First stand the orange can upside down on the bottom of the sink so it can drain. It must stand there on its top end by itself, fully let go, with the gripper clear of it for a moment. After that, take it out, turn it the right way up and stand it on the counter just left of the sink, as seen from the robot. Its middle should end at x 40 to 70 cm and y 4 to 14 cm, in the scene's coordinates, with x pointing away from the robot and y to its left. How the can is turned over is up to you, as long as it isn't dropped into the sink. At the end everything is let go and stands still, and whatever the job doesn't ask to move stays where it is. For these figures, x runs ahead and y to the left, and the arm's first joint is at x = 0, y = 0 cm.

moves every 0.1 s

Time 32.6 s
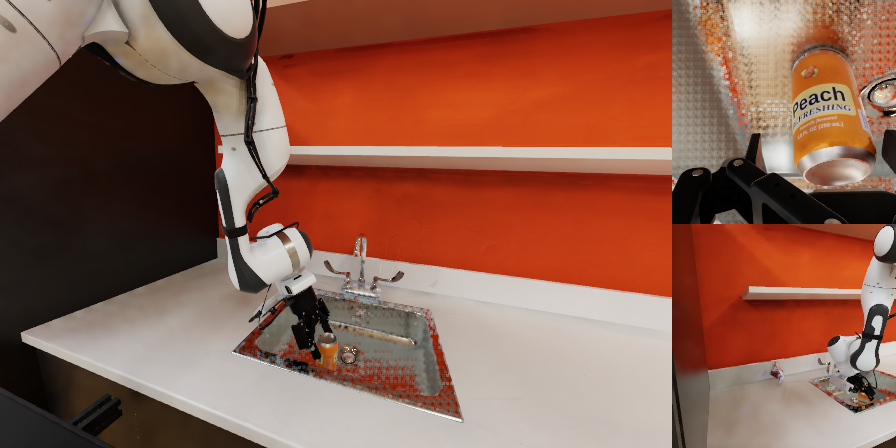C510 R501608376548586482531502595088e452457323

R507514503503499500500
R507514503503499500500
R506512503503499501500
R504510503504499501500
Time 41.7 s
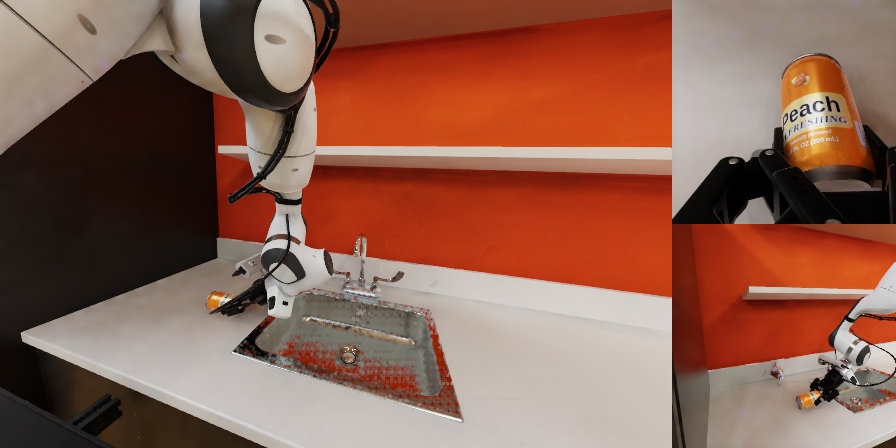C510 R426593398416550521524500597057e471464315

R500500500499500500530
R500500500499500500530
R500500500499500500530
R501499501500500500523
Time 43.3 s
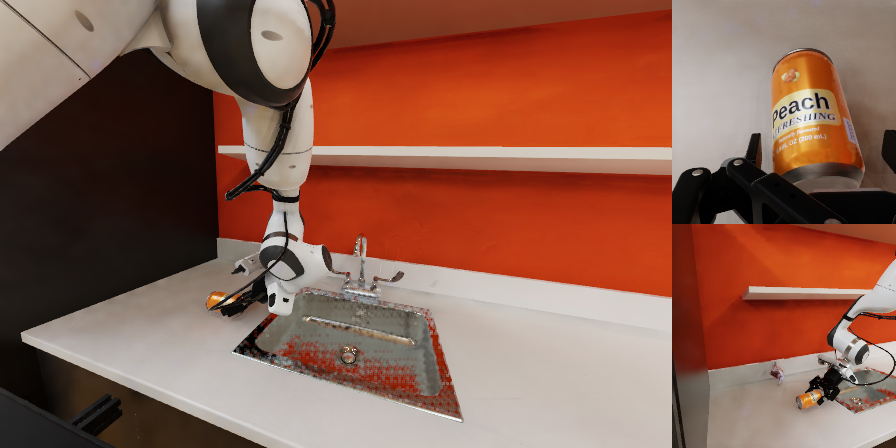C510 R427593400420556521525499597088e468462315

R493495494492498473500
R493494492492498471500
R496496491492499471500
R500498489492500471500
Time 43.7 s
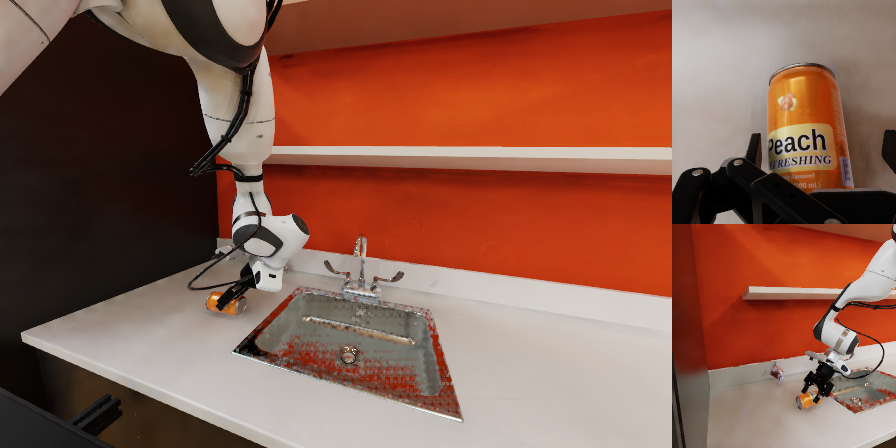C510 R424592401438576516524499597088e455453316

R503500489492500471500
R504501489492500471500
R503502490492500472500
R503502491493500472500
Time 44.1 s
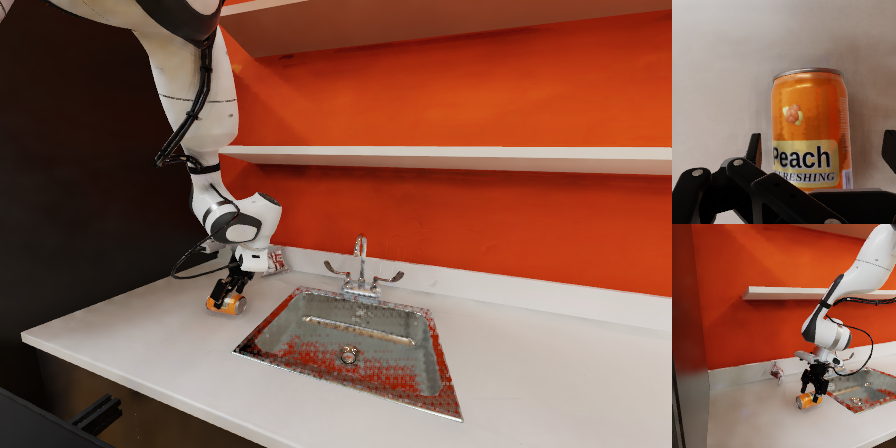C510 R423592400462592509523499597088e441447315

R503502492493500473500
R503503492493501473500
R503503493493501473500
R503504493493501473500
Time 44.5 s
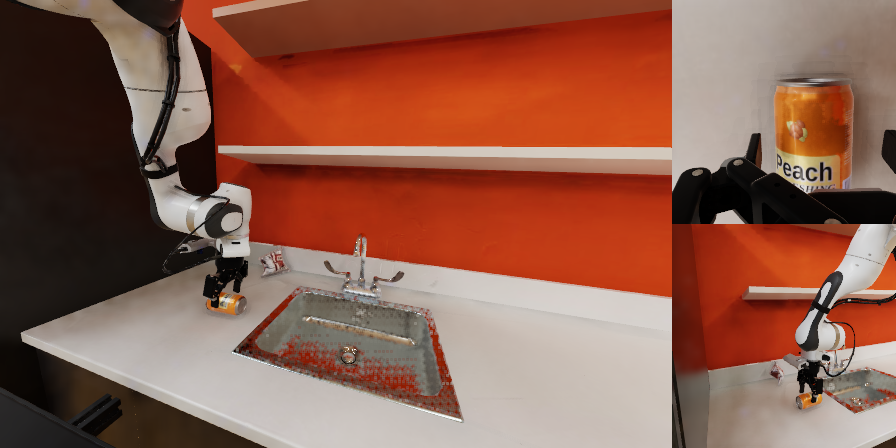C510 R423591400489599504523499597088e430445315

R504505494493500473500
R505505494492500473500
R507505495491501472500
R509506498490501471500
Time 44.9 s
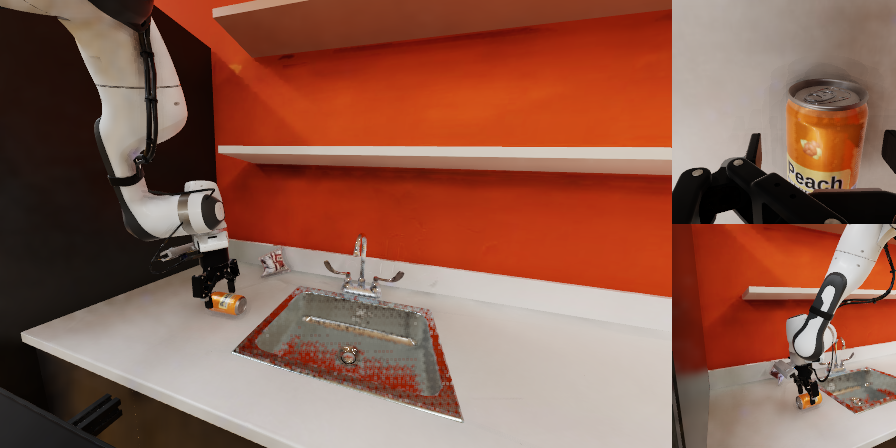C510 R421591398515599499523497597088e420445316

R509509501490501471500
R510512503490500470500
R510515505490500470500
R511515506492500477500
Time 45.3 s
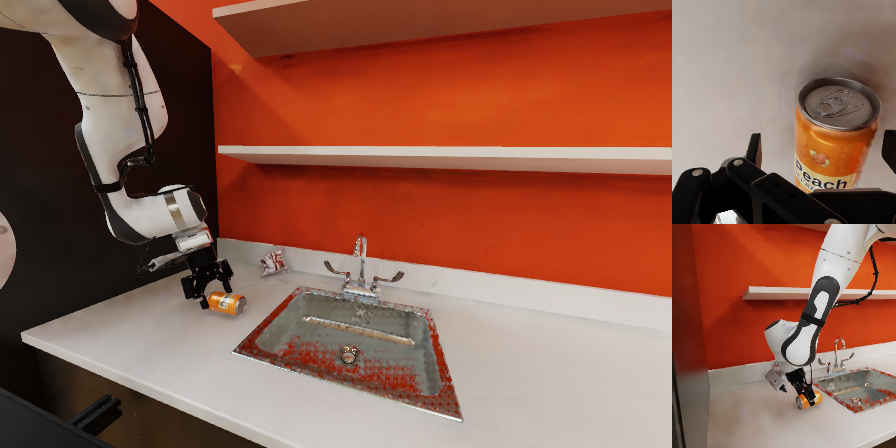C510 R420591396539592492523498597088e412448319

R511513507494500485500
R513510506496500491500
R516507505497500493500
R515505503497499494500
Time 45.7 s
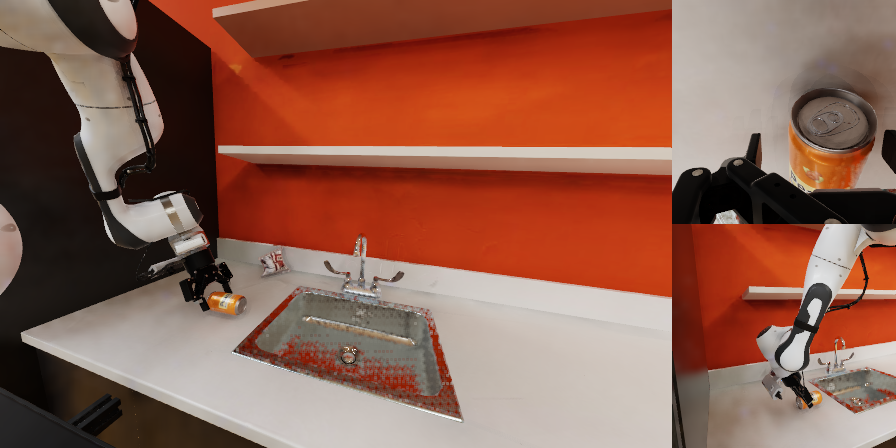C510 R421593398546588491524498597088e409451322

R512505501497499495500
R508506501497499496500
R504505501498499498500
R501503501
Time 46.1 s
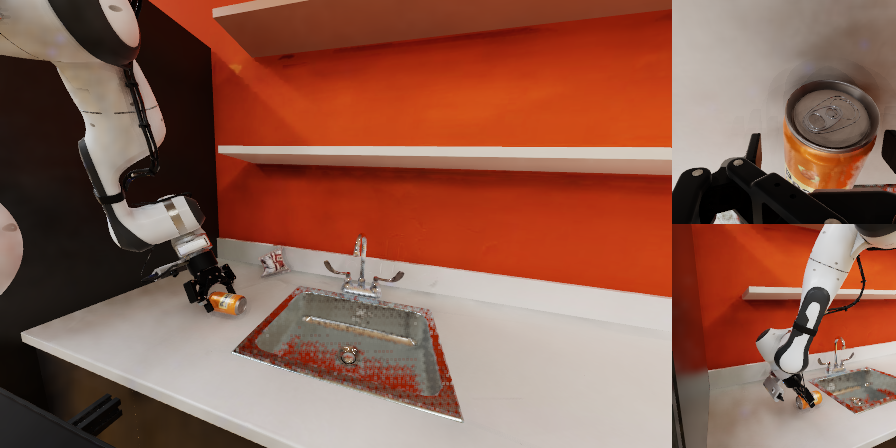C510 R423594398549587489524499597088e408453323

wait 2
R500498499
R501498499
R501498499
R500498499
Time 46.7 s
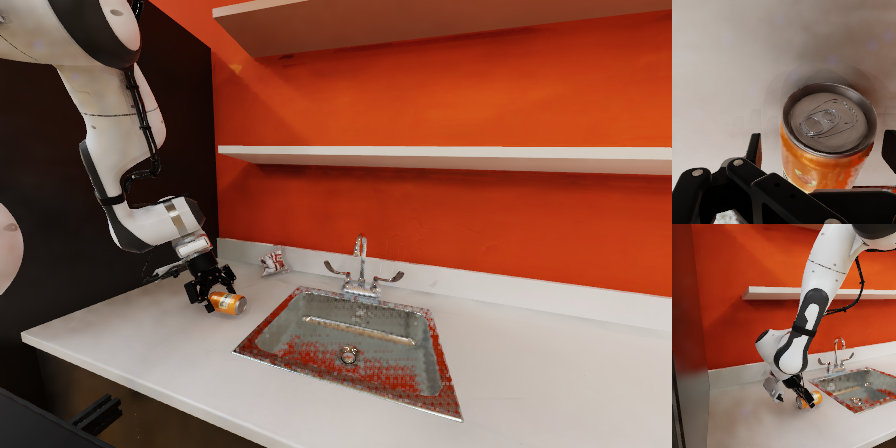C510 R423595398549586489523499597088e408454324

R500499498
R499499498
R499499498
R499499498
R499499498500500500460
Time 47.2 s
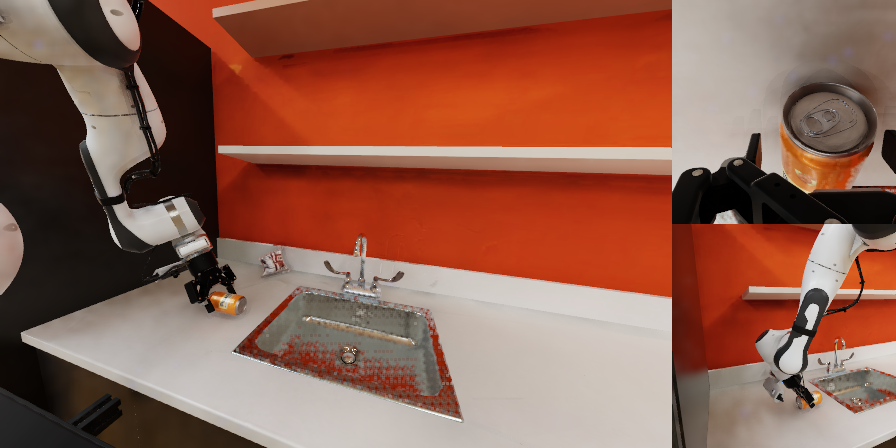C510 R424595398549586489523500597086e408454324

R499499498500500500460
R499499498500500500460
R499499498500500500460
R500499498500500500460
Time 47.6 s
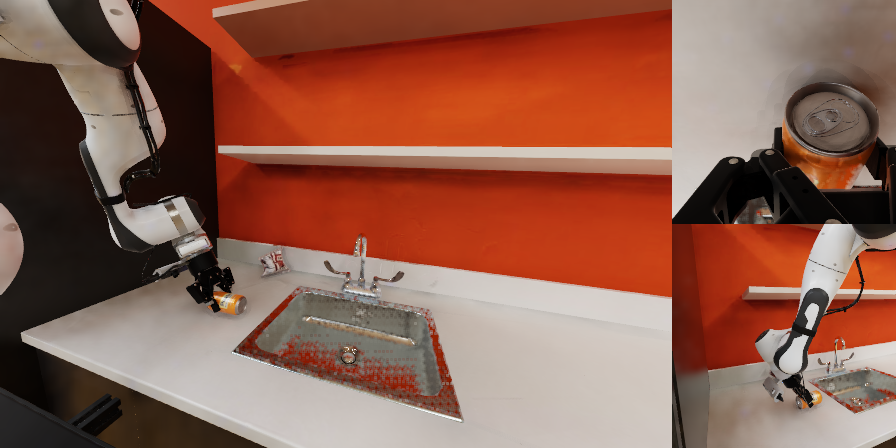C510 R423594398549586489523499597057e408453324

R500499498500500500460
R500499498500500500460
R500499498500500500460
hold
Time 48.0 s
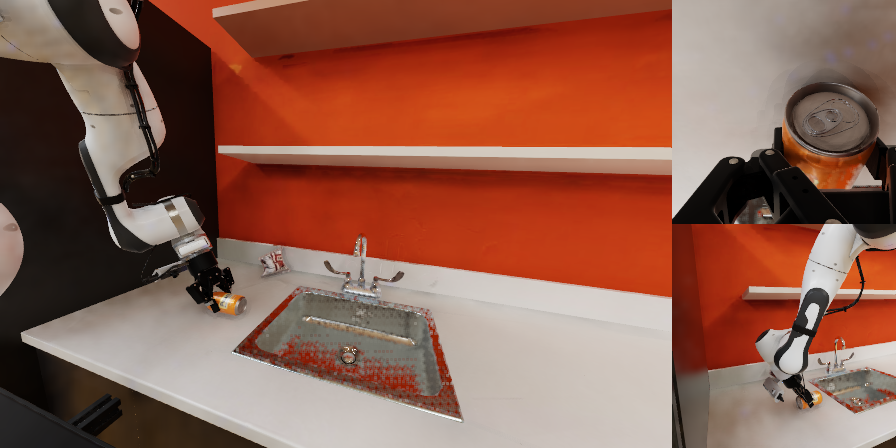C510 R423594398549586489523500597057e408453324

hold
hold
hold
R500484501502501508490
R500468501504501515490
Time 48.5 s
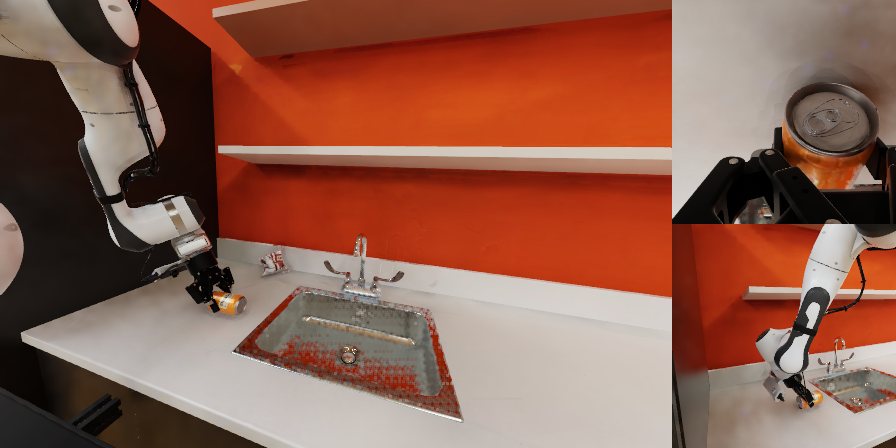C510 R423593398548587489523500597057e409452322

R502463501506501523490
R503464499507501528490
R504472497508501529490
R503480496508501529490
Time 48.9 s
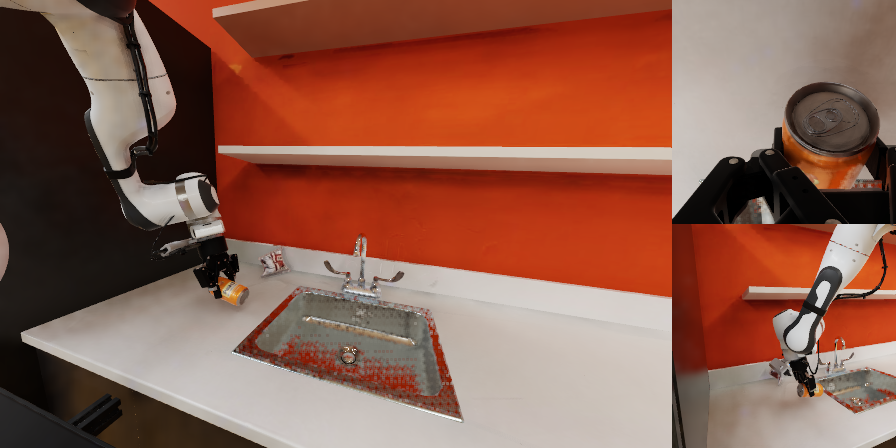C510 R425583398525597493524501597057e418444314

R502487496508500529490
R501490498509500529490
R502492500509501528490
R504492502510501528490
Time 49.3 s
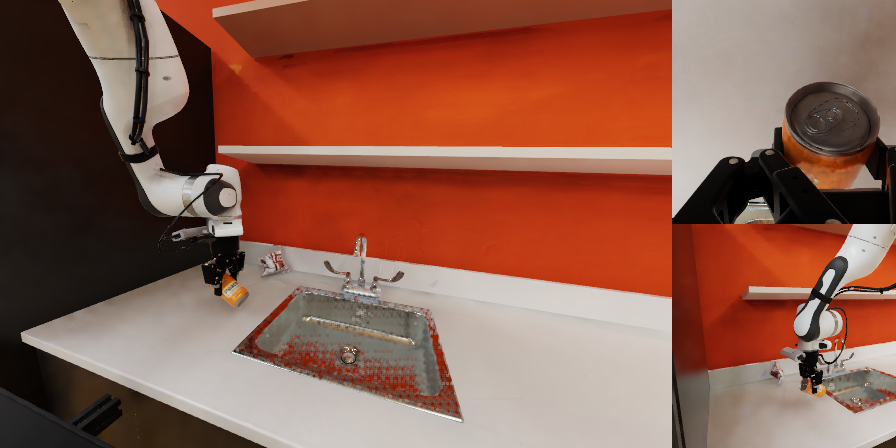C510 R425581396496600499524502597057e425440308

R505493503510502527490
R506493505510502527490
R507494505510502526490
R506494505509502526490
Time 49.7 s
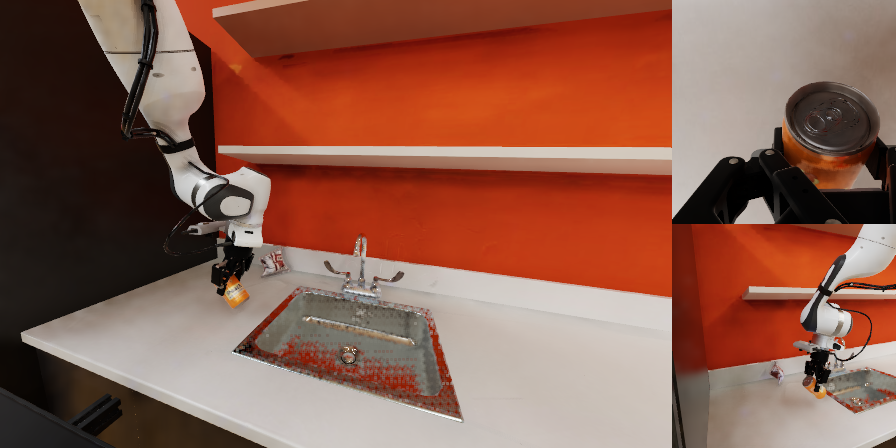C510 R427579396469595507524501597057e430440306

R505494504508502527490
R504494506508502528490
R505496509508502528490
R506497512508502528490
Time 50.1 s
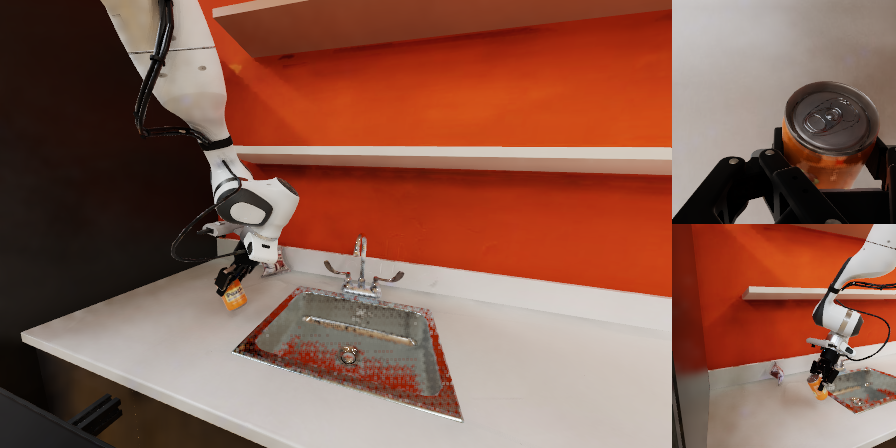C510 R428577393445583513524500597057e435440305

R507501515508503529490
R508503517508503529490
R508509517508503527490
R508513518507503524490
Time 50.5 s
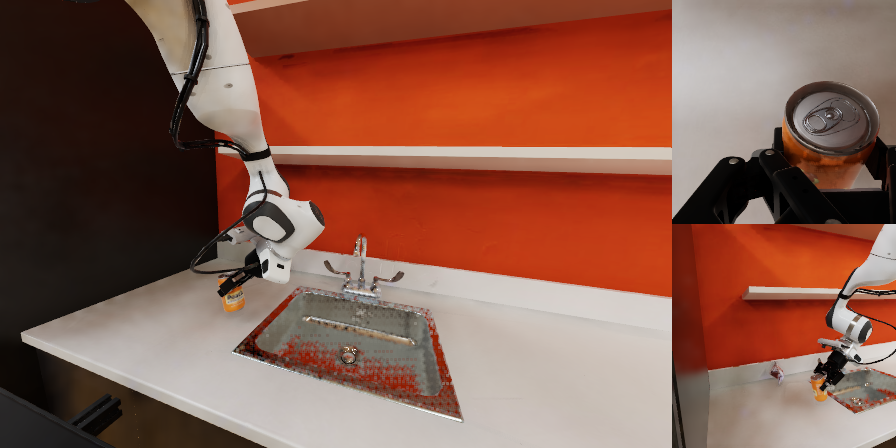C510 R429577392426565518524500597057e443444309

R507515518505503520490
R506513518504503516490
R505512519503503511490
R505510518502503507490
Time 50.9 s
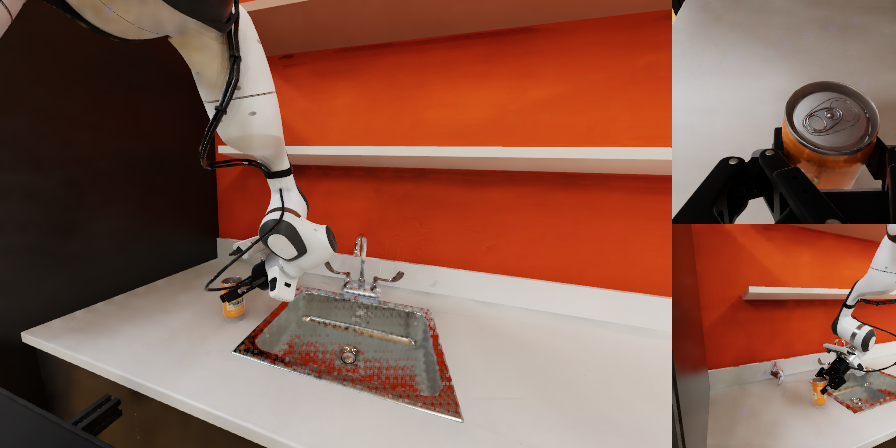C510 R429580392419554520524500597057e449449314

R504508517501503505490
R504507516500503504490
R504506515500504504490
R505507514500504504490
